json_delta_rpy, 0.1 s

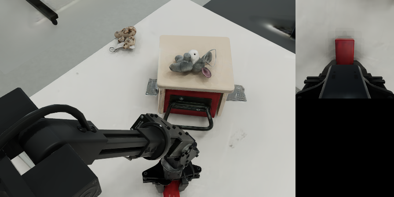R 212 -12 31, 0 1 -100, 76 -65 0, 29. Camera 22 -140 597, 43 42 -80, 70 -72 0

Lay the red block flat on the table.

{"arm": {"position": {"x": 0.0, "y": 0.1, "z": -2.2}, "grip": 0.39}}
